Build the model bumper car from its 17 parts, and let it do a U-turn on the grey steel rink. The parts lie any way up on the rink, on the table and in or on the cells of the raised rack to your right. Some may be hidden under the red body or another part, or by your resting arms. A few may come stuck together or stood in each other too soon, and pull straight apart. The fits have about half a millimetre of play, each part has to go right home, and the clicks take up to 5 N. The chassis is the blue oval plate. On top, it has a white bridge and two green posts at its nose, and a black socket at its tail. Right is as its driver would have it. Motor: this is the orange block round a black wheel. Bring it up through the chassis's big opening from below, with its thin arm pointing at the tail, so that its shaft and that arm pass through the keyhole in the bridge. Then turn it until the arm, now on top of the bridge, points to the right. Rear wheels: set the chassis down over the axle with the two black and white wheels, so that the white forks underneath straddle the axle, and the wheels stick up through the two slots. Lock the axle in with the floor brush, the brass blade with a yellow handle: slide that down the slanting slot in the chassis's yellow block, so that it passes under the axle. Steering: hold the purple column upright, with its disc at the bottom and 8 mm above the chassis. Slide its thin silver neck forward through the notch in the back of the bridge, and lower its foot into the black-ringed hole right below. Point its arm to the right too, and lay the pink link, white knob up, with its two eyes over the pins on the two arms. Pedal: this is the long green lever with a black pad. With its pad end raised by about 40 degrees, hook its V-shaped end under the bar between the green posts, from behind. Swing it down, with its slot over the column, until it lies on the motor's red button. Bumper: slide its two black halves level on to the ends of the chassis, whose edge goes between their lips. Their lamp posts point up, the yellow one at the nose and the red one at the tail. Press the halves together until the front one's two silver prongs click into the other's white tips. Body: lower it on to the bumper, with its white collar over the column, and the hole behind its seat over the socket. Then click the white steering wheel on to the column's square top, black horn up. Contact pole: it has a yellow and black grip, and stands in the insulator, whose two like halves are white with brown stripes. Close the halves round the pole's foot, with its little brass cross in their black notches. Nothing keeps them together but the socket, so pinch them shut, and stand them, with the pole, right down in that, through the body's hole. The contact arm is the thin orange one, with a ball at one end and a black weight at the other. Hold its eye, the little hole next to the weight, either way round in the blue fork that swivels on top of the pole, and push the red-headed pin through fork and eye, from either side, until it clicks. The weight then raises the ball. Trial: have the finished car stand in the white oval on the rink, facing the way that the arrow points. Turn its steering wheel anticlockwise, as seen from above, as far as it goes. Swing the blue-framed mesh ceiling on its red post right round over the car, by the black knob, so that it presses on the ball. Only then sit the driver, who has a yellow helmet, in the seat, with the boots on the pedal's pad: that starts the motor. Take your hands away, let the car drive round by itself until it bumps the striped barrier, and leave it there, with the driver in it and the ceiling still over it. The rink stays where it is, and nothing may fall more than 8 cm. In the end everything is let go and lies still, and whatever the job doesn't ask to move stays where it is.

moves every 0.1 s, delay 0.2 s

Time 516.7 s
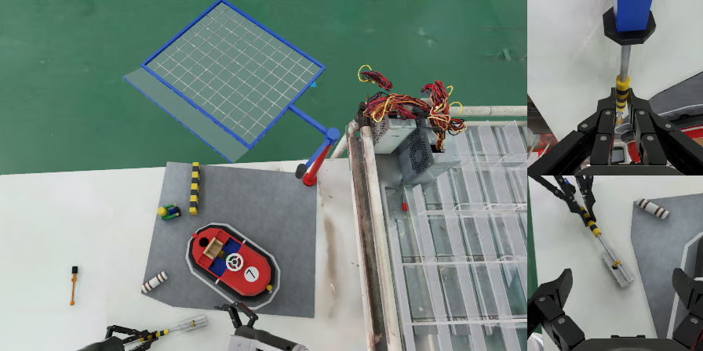C570 R476714230420556521525499597098e600628180 L443729225556579524473490596012e392596183

L500504500
L498505500500499501490
L499504500
hold
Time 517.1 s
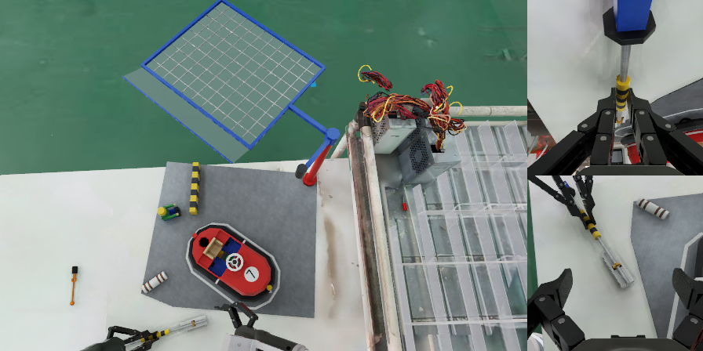C570 R476714230420556521525499597098e600628180 L444731225555580524472490596012e392597183

hold
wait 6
L499500500500500500514
L499500500500500500510
L499500500500500500508
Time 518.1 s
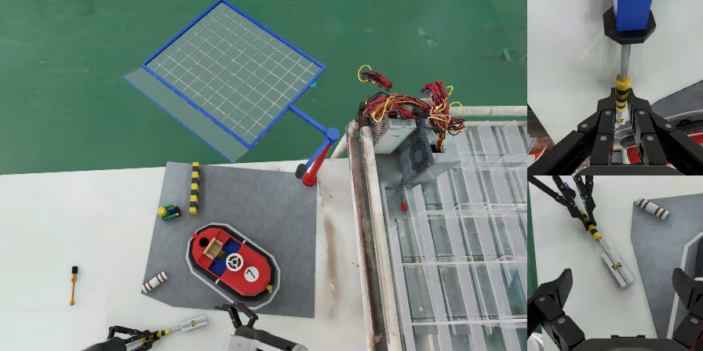C570 R476714230420556521525499597098e600628180 L444731225555580525472490595013e392597183

hold
hold
hold
R504490504500492498500 L497494498
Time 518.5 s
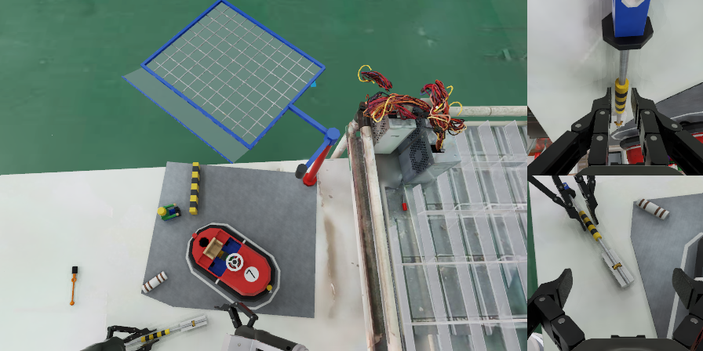C570 R476714230420556521525499597098e599627182 L443731225555580525472490595020e392596182

R507480508499484496500 L493488496
R508471516500483497500 L487481494
R506472510500482498500 L484476492
R502484502499489499500 L484480508507496503500
R497490501499497501500 L487486525514493507500
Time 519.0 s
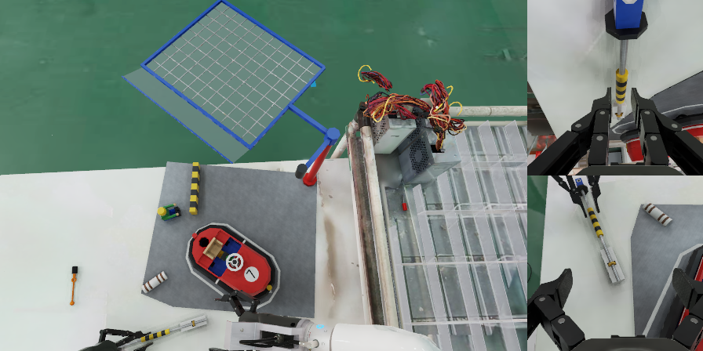C570 R481707234421561502501498600098e594621191 L439725223555580525472490595020e389592179

R499499496 L486489533513491507500
L483490534511491506500
L486493524508493505500
L486494522505494503506
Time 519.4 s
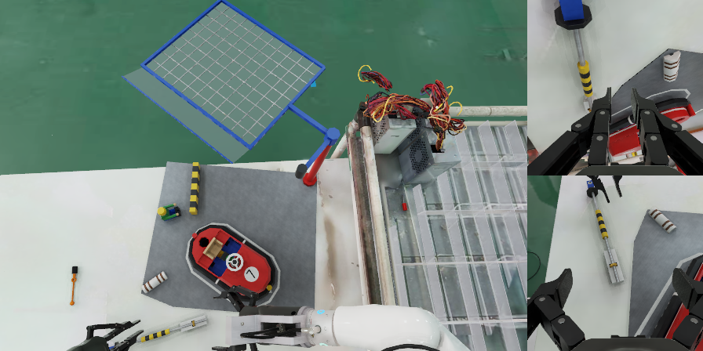C570 R480705234420560499498498600098e590619195 L434720235544578544466469589020e383588170

L483494527505494504506
L480492533506494505500
L488495519503496502500
L486495519503496503500
